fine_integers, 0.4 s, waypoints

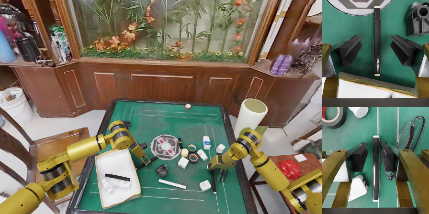R 528 -299 46, 34 0 -94, -1 -100 -1, 25. L 563 68 43, 21 -28 -94, -79 -61 0, 53. Camera -24 -21 975, 74 2 -67, 6 -100 3
52823,-29900,4552,-30885,111,-5400,2492,56323,6848,4302,26417,-13042,4782,5323

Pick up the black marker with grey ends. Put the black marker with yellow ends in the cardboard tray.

52537,-30003,1910,-30894,102,-5517,0,56367,6525,1850,26489,-12947,4744,1278
